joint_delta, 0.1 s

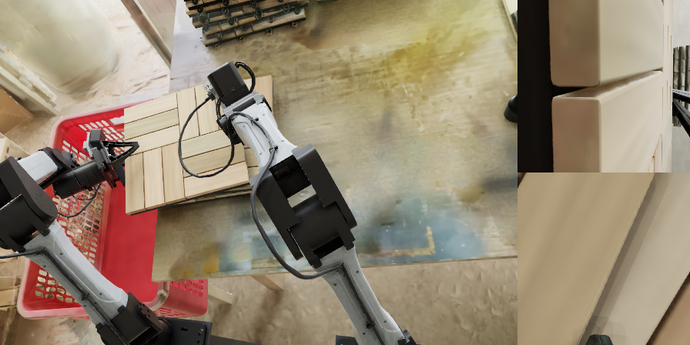R joints 34 131 104 -28 -4 -8, 474 99 76, 44 37 -81, 67 -74 2, 0. L joints 41 134 87 -57 73 20, 397 361 64, 58 -77 -28, 8 -28 96, 75. Camera -4 -213 857, 39 29 -88, 12 -96 -26

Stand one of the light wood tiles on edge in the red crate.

R500501499497494501500 L500500500500500500499
